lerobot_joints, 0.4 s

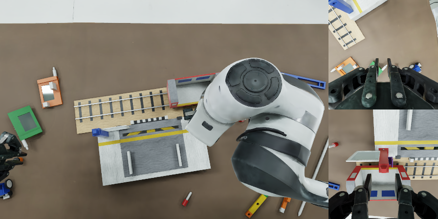R joints 146 -63 -78 -91 -60 79 -124, 535 -106 237, 0 1 -100, -14 99 1, 38. L joints -80 -54 53 -127 38 89 73, 417 393 256, -1 -2 -100, -94 34 0, 20. Camera 454 15 873, 15 -1 -99, 0 -100 1
{"right_j1.pos": 146.2, "right_j2.pos": -62.6, "right_j3.pos": -77.6, "right_j4.pos": -91.1, "right_j5.pos": -60.2, "right_j6.pos": 79.2, "right_j7.pos": -124.0, "right_grip.pos": 44, "left_j1.pos": -80.2, "left_j2.pos": -53.9, "left_j3.pos": 52.6, "left_j4.pos": -127.2, "left_j5.pos": 38.0, "left_j6.pos": 88.9, "left_j7.pos": 72.5, "left_grip.pos": 23}

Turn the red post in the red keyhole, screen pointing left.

{"right_j1.pos": 146.9, "right_j2.pos": -63.1, "right_j3.pos": -79.1, "right_j4.pos": -91.5, "right_j5.pos": -61.1, "right_j6.pos": 80.3, "right_j7.pos": -124.6, "right_grip.pos": 44, "left_j1.pos": -79.1, "left_j2.pos": -54.2, "left_j3.pos": 51.7, "left_j4.pos": -127.4, "left_j5.pos": 38.9, "left_j6.pos": 88.3, "left_j7.pos": 70.7, "left_grip.pos": 23}
